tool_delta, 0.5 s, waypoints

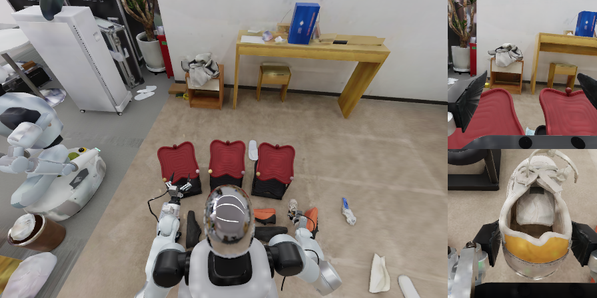R 546 1463 573, 13 60 79, 99 0 -16, 60. L -254 960 611, 12 -19 97, 99 -7 -13, 94. Camera 1557, 0 77 64, 100 0 0

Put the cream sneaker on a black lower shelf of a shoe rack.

R514499489501500500459
